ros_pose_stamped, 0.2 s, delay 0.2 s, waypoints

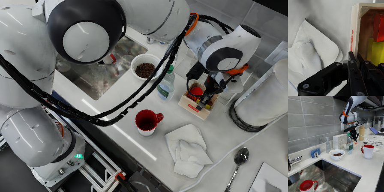R 472 -309 100, -35 -3 -94, 93 8 -35, 6. Camera 82 -335 822, 34 29 -90, 66 -75 1
pose: {position: {x: 0.4719, y: -0.3091, z: 0.1001}, orientation: {x: -0.664, y: -0.726, z: 0.133, w: 0.121}}
gripper: {position: 0.0057}

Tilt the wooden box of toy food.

pose: {position: {x: 0.4712, y: -0.3058, z: 0.0801}, orientation: {x: -0.675, y: -0.733, z: 0.056, w: 0.055}}
gripper: {position: 0.0000}
